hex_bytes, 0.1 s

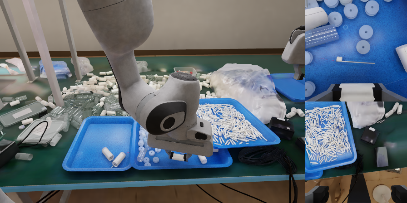R 445 196 457, 0 100 -3, 100 0 -8, 78. L 85 463 416, 2 100 -1, 97 -2 -24, 33. Camera 498, 0 52 86, 100 0 0

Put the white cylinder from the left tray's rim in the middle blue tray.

8008008008008008000018067FE80280080080096C
